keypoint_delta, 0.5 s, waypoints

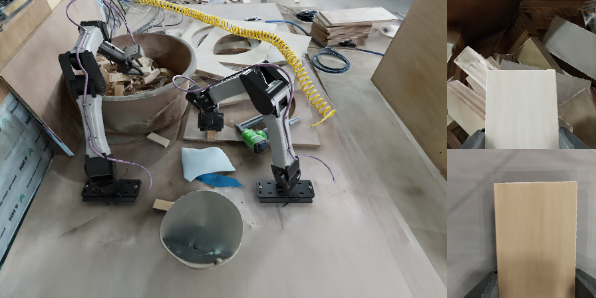R -52 756 724, -1 96 29, 100 1 0, 35. L -363 601 937, 63 74 23, 13 19 -97, 34. Camera 793, 0 77 63, 100 0 0

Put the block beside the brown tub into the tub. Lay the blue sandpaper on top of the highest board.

R500497500482500501520500500 L501497499502505483497495521
